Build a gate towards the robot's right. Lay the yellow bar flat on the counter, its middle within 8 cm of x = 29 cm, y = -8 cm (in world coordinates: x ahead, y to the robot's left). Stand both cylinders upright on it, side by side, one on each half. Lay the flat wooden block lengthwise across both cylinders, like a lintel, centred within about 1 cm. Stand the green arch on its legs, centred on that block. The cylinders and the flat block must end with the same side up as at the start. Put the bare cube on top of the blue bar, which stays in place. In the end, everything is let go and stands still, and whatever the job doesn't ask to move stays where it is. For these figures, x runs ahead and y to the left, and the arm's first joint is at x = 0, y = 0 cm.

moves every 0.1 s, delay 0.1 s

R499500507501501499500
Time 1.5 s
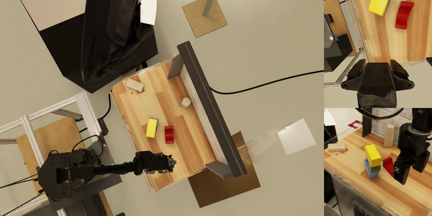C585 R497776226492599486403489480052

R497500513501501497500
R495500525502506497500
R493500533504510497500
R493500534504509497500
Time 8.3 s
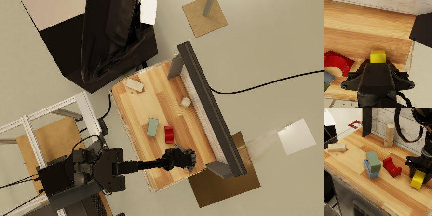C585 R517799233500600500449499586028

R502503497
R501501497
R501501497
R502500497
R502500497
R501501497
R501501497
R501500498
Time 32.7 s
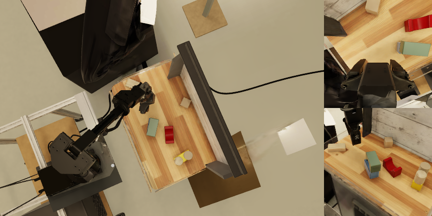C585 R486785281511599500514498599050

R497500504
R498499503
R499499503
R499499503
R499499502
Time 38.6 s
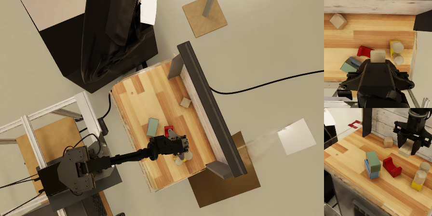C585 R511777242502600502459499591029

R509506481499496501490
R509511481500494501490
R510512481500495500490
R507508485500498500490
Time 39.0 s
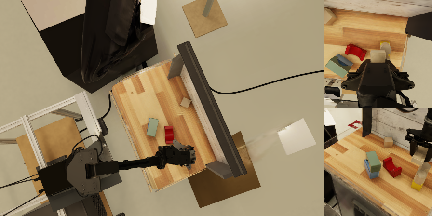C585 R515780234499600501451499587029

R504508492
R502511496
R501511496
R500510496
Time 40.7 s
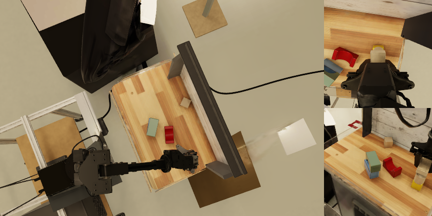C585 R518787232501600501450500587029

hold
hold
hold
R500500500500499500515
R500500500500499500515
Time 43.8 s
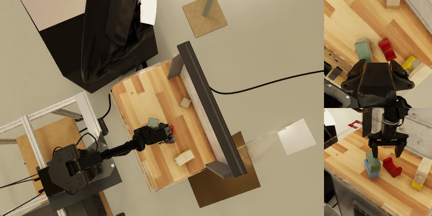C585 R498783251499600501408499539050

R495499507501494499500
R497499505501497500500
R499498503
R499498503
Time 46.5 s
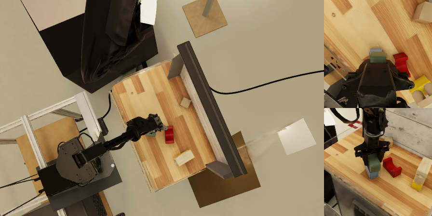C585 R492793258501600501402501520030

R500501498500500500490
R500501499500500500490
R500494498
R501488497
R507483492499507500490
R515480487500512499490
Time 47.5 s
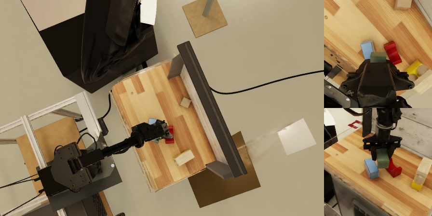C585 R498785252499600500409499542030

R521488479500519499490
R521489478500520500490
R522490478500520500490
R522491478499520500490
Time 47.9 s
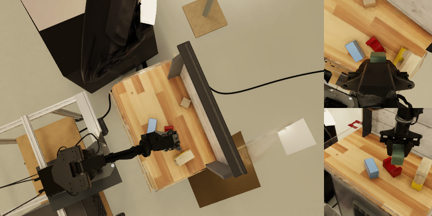C585 R506779245501600501423500563030

R521493478499520500490
R521493477499519500490
R519495478500516501490
R517498480500513501490
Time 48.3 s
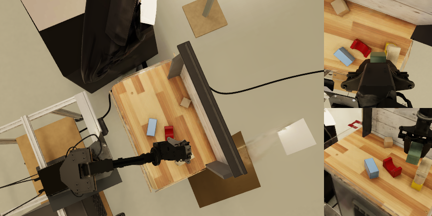C585 R514776238501600501440500580030

R514500483500512500490
R508505489500507500490
R504509493499504500490
R503510495
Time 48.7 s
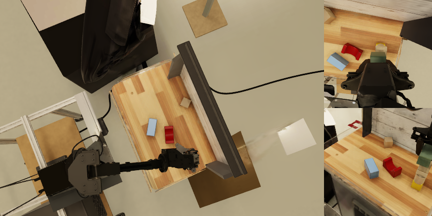C585 R517777234500600501447499585030

R503509495
R501508495
R501508496
R501509496
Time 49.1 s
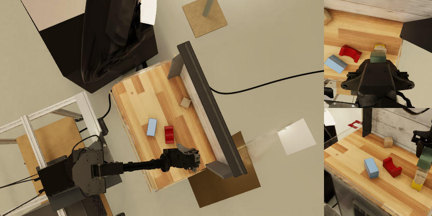C585 R518779234501600501448500585030

R500508495
R500504496
R501502496
R501502496
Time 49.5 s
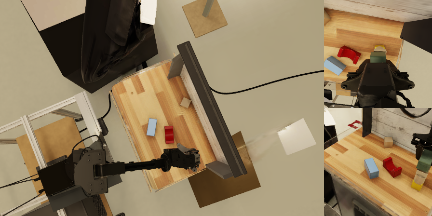C585 R518781234501600501448500585030

R501501496
R501501496
R500501497
R500501498
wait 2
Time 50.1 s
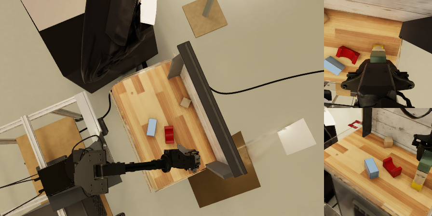C585 R518781233501600500449500586030

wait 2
R500500500501500501515
R500500500501500501515
R500500500500500500511
hold
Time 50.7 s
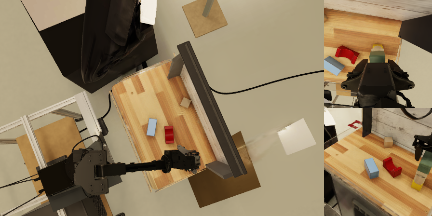C585 R518782232501600500449500586042

hold
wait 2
R500493501500500500508
R500486501500500500508
R499477503501500500505
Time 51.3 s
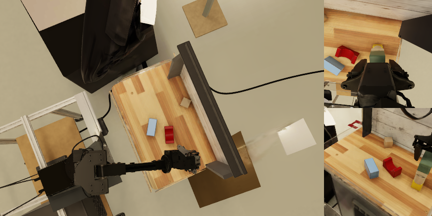C585 R518781232500600500449499586048

R501470506501501498500
R502475520502502494500
R501486533503504492500
R499495528503502495500
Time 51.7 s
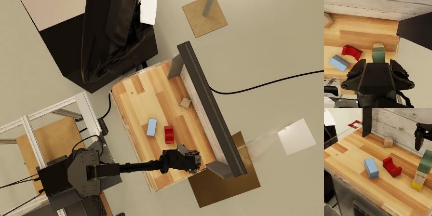C585 R518773235502600501454500589050

R499502529503501495500
R499509532503504494500
R498512537504504494500
R498507527503501496500
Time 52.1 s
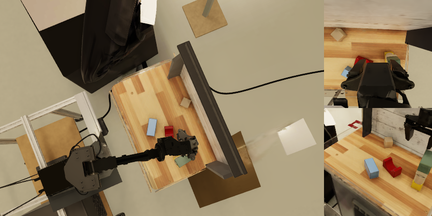C585 R519775249513599505459500591050

R498509525502502496500
R499512530503504494500
R497513533502502494500
R496511525501500497500
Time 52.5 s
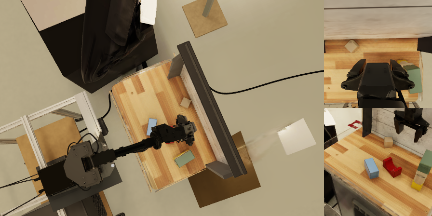C585 R519778260521597509465499594050

R498510519501501498500
R500508516501502497500
R498509515500500497500
R498507513500500498500
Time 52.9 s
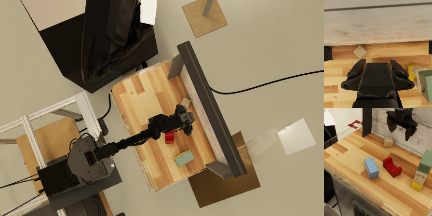C585 R519781266526596510467499594050

R497506511500500499500
R499504509500500498500
R499504509501500498500
R499505509
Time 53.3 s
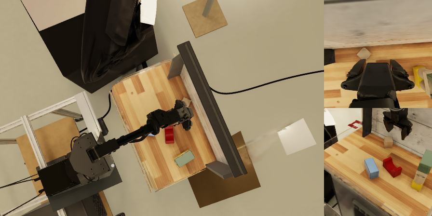C585 R519782268528596511469499595050

R498505509500500499500
R498504508
R499501505
R499500503
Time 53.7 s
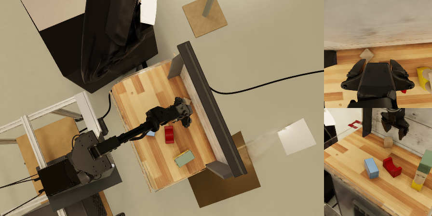C585 R518784271528595510469499595050

R500500502
R500500502
R500500502
R500500502
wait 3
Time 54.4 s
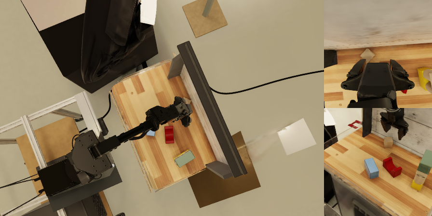C585 R518784271528595510469499595050

hold
R500506508501501498500
R500511516501502497500
R501519520501502496500
R503521518501503495500
R503519514501503496500
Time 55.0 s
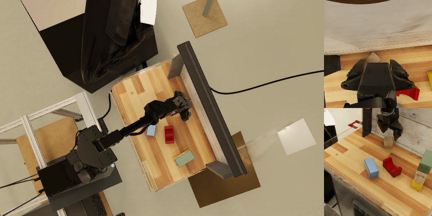C585 R519790277535593510474499597050

R503516509
R502514504
R502513500
R502509500
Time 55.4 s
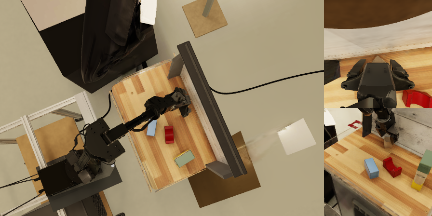C585 R520796280536593511475499597050

R501507500
R501507500
R501507500
R501507500
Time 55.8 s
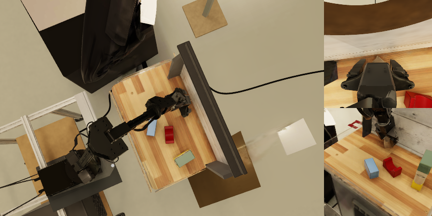C585 R520799280536593511475499597050

R500503500500500500467
R501499500500500500467
R501498499500500500478
R500498499500500500478
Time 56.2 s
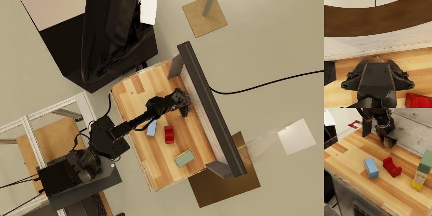C585 R520800280536593511475499597040

R501498500500500500478
hold
R499493499
R498485499
R488481492500498500490
R478477486500495500490
R472480480500494500490
R472484479501494500490
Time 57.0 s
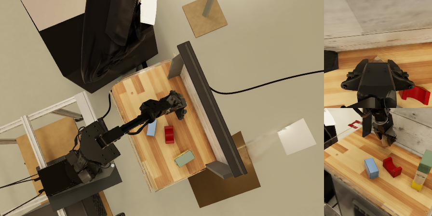C585 R513793275535593512469500595040

R472486478501494500490
R473487477501494499490
R473488476501494499490
R475490476500495500490
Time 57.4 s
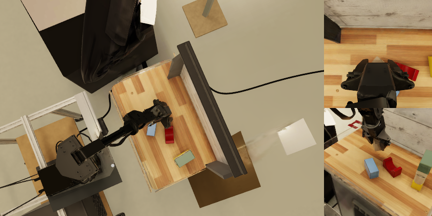C585 R500789268533593516458499591040

R487493485
R488496487501499500490
R485498485501498500490
R484498484500498500490
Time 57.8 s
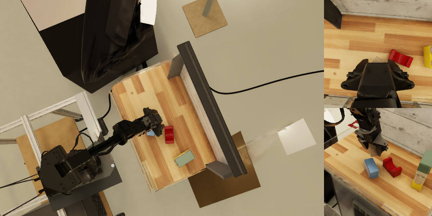C585 R494787262532593518453499588040

R490498489
R496503494
R498508496
R498510495
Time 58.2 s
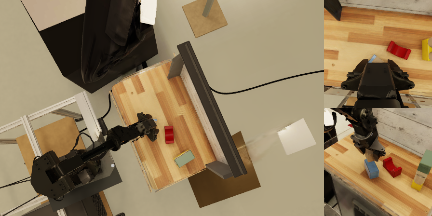C585 R491787260533592519452499588040

R498508495
R499509496
R499509497
R500509497
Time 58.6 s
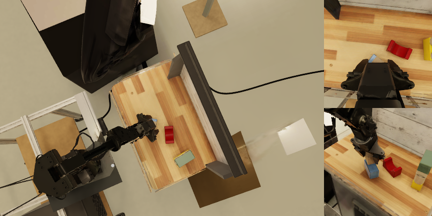C585 R491790259534592519452499588040

R500507497
R500504497
R499502497
R500501498
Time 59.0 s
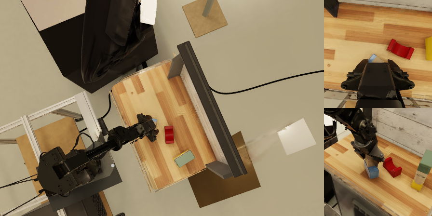C585 R491792259533592519452499588040

R500501497
hold
hold
hold
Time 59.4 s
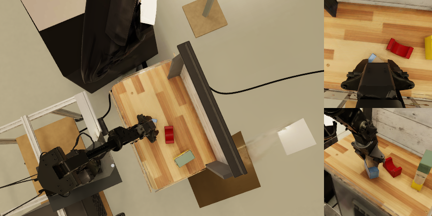C585 R491792259533592519452499588040

hold
R500500500500500500514
R500500500500500500512
R500500500500500500510
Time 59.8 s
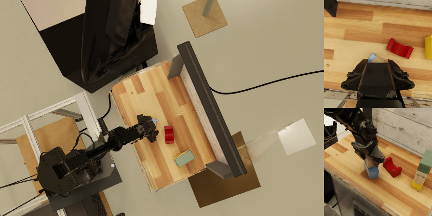C585 R491792259533592519452499588049

hold
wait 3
R500494500
R500487500
R500478499
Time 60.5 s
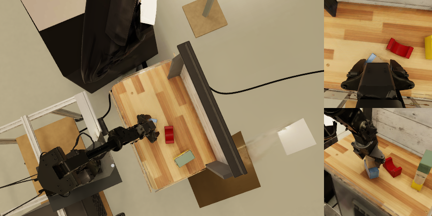C585 R490792258532593518452499588050

R501472497
R499470483
R497471469
R497480473
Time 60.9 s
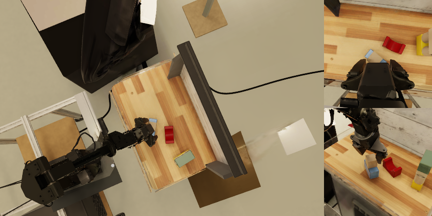C585 R490780252532593518451500587050

R497491483
R497496491
R497497492
R497496493
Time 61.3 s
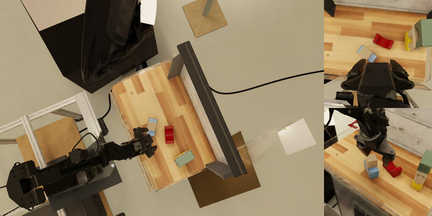C585 R489778247533592518452500588050

R497497492
R497497492
R498497494
R498498497
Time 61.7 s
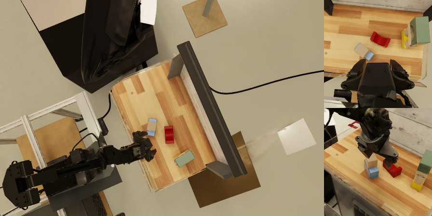C585 R489777244533593518453500588050

hold
hold
hold
hold
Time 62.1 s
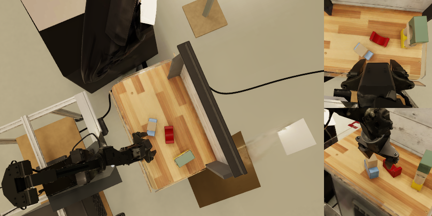C585 R489777244533593518453500588050

hold
hold
hold
hold
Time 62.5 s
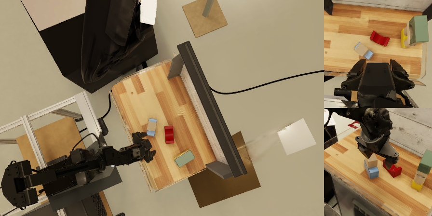C585 R488777244533593518453500588050

hold
hold
hold
hold
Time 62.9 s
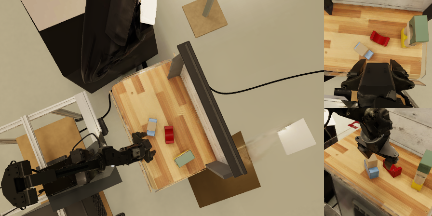C585 R488777244533593518453500588050

hold
hold
hold
hold
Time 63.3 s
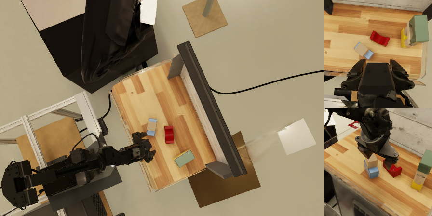C585 R488777244533593518453500588050

done
